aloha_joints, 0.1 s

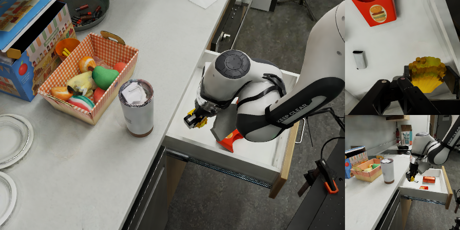R joints -20 17 17 -135 -39 163 44, 563 -7 178, 25 -11 -96, 22 97 -5, 53. Camera 274 493 1041, 35 -44 -83, -79 -62 0
[-0.353, 0.293, 0.301, -2.362, -0.676, 2.849, 0.774, 0.60]

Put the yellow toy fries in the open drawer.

[-0.380, 0.396, 0.246, -2.309, -0.724, 2.948, 0.639, 0.34]
